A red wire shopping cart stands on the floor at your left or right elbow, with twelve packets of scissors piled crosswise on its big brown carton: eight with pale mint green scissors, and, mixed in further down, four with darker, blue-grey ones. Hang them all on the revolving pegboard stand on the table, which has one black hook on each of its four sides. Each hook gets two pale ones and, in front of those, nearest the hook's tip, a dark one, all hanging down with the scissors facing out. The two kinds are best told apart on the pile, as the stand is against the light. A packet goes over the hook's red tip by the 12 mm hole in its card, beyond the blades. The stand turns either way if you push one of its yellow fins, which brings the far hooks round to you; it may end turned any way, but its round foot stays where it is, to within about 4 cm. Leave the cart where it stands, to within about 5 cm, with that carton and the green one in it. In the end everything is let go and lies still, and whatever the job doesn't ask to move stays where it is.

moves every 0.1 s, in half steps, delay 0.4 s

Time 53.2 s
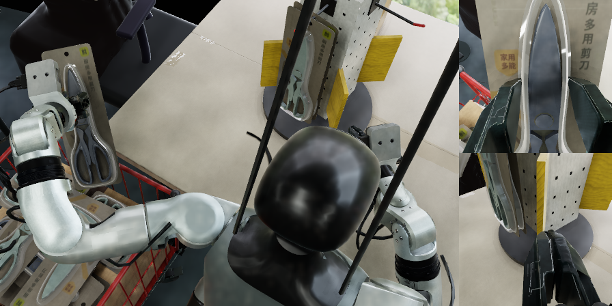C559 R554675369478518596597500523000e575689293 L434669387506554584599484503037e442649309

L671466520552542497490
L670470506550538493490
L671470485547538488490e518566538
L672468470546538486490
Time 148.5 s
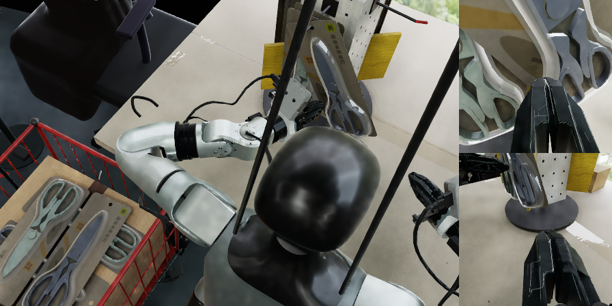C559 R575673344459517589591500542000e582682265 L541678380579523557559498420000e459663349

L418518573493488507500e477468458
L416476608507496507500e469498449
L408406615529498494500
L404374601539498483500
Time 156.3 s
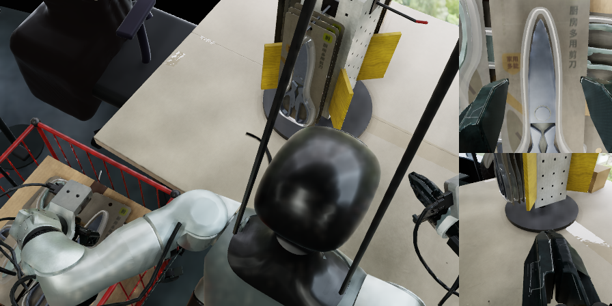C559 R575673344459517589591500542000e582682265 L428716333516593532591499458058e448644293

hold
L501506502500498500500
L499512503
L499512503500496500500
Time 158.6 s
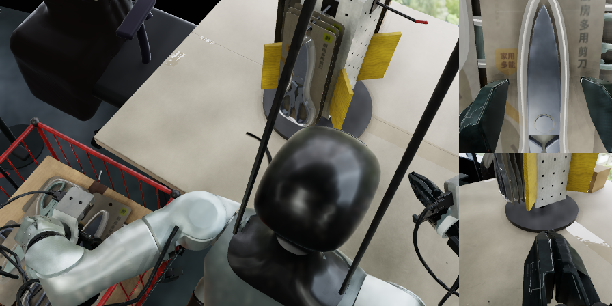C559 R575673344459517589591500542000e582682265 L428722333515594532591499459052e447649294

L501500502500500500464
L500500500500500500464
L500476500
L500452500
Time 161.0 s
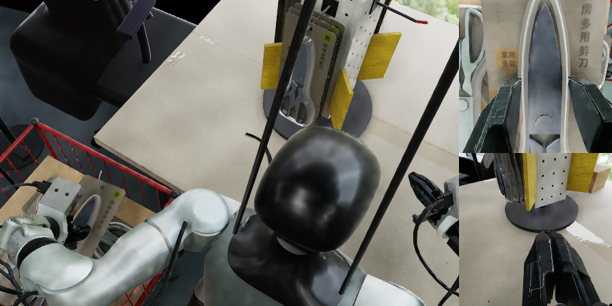C559 R575673344459517589591500542000e582682265 L431701335520583551593501462037e453640286

L594388588567518475490
L598388581568518473490
L602388571568520470490
L616400563568522466490
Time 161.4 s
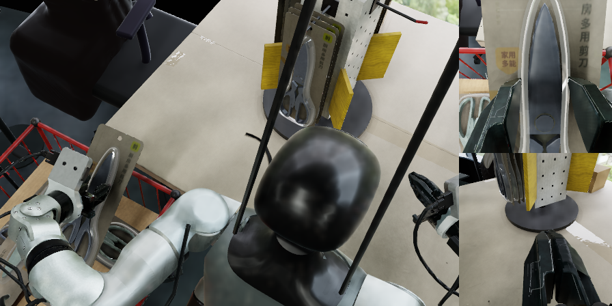C559 R575673344459517589591500542000e582682265 L447680353536551578589505455037e456642282

L623412559566524462490
L637442552558524460490
L645468550548526459490
L653490543535524465490
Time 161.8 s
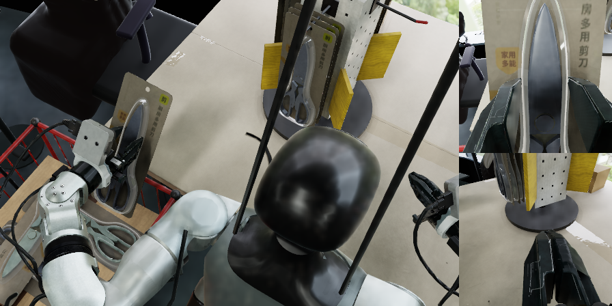C559 R575673344459517589591500542000e582682265 L462665365549515586586508450037e454650284

L657498538526524470490
L658498528519520477490
L659498522515518482490
L646494509510514489490
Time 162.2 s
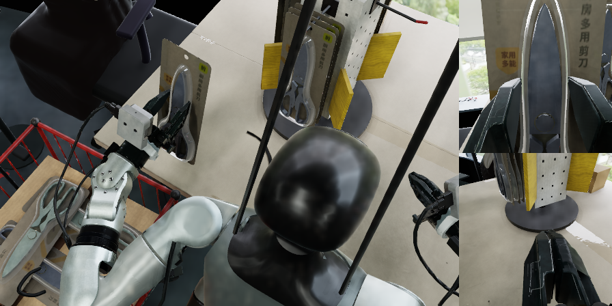C559 R575673344459517589591500542000e582682265 L485656376558474577580504441037e451668295

L634490500507512493490
L607490491505508497490
L588486486506508499490
L554488486504506500490
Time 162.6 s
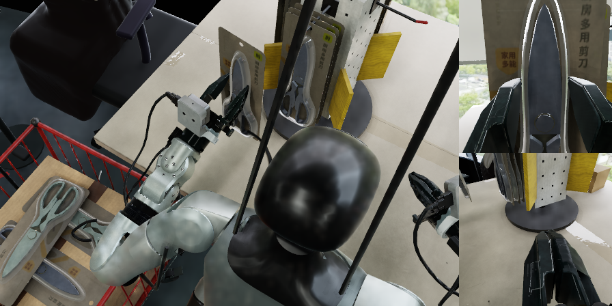C559 R575673344459517589591500542000e582682265 L511654382559458569575499434037e454685314

L531486486507506500490
L515486486506504499490
L509482485508504498490
L509480485508504498490
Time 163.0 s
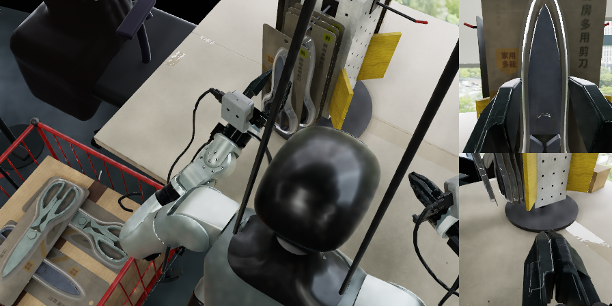C559 R575673344459517589591500542000e582682265 L525654383561458567574498432037e461691324

L509480485508504498490
L509482488508504498490
L505490492
L502494496
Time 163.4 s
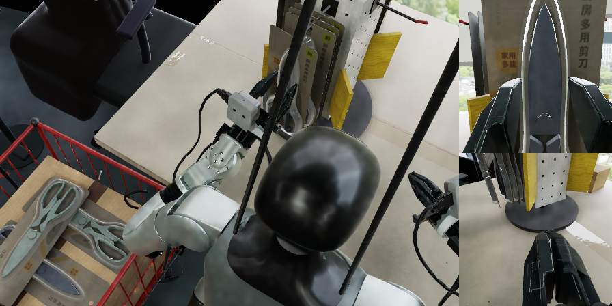C559 R575673344459517589591500542000e582682265 L526655383561459567574499433037e462691326

L501496497
hold
hold
hold
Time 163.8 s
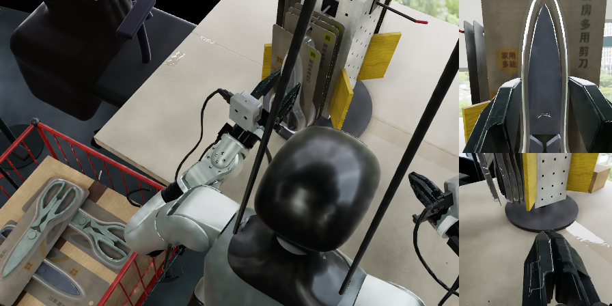C559 R575673344459517589591500542000e582682265 L527653381561456565573500432037e463691327

hold
L501498506
L503498512
L503500512
L500506516
L502508518
L502508518
L502508518
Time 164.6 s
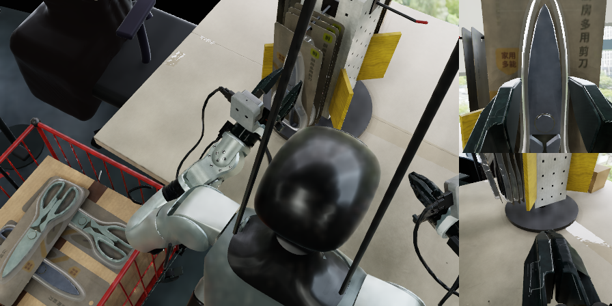C559 R575673344459517589591500542000e582682265 L527651382562454564573501431037e463691328

L503508517e498494513
L502506515e497494511
L502508515
L502508518
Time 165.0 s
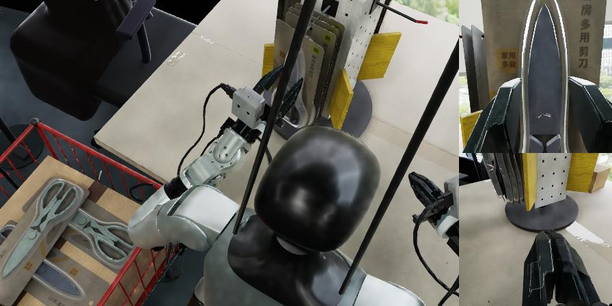C559 R575673344459517589591500542000e582682265 L528652384562455564573502431037e464691329

L502508515
L504510514494496501490
L506512513490492504490
L505510511492494502490
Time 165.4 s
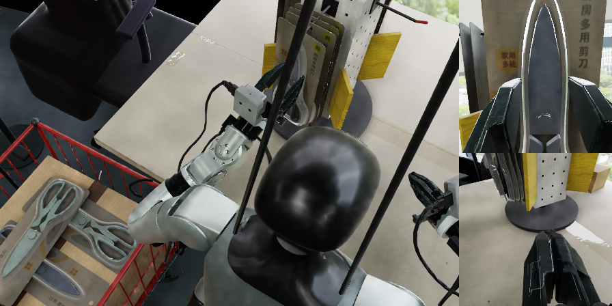C559 R575673344459517589591500542000e582682265 L529652386562455564573502431037e464691331

L506510510490492504490
L506510513490488506490
L507510515488488507490
L506508513488488507490
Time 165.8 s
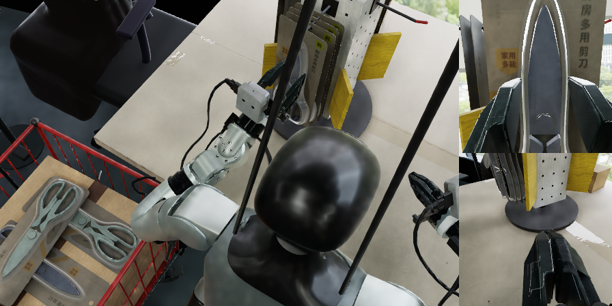C559 R575673344459517589591500542000e582682265 L530654387561458567574501433037e465691332

L504506510491492505490
L501508506493496504490e497492511
L500508504
L502506503
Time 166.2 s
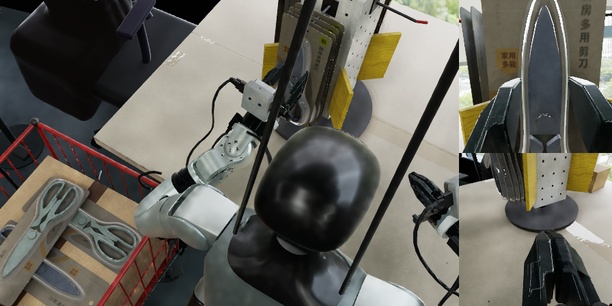C559 R575673344459517589591500542000e582682265 L531654389558462572578501438037e466691334

L499504503
L499504503
L499504503
L499502503
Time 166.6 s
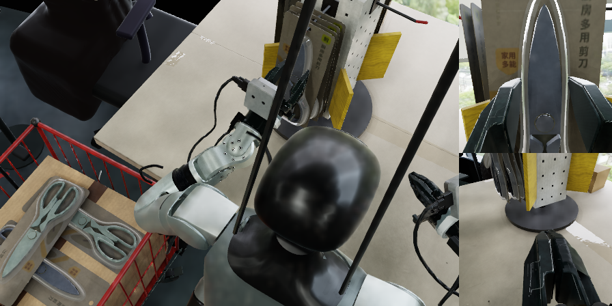C559 R575673344459517589591500542000e582682265 L531655389558465574579502439037e466690336

hold
hold
hold
hold
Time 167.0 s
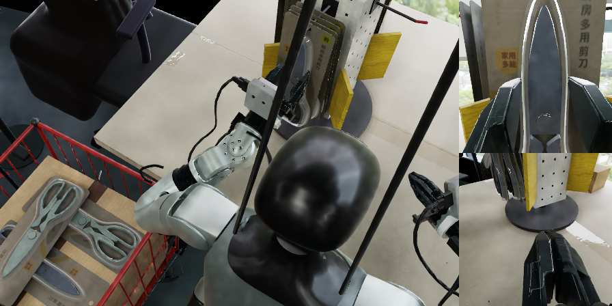C559 R575673344459517589591500542000e582682265 L531655389558465574579501439037e466690336

hold
L496500498503502498490
L494500494506506494490
L492496491509512492490
L490490487513512490490
L488488488514512492490
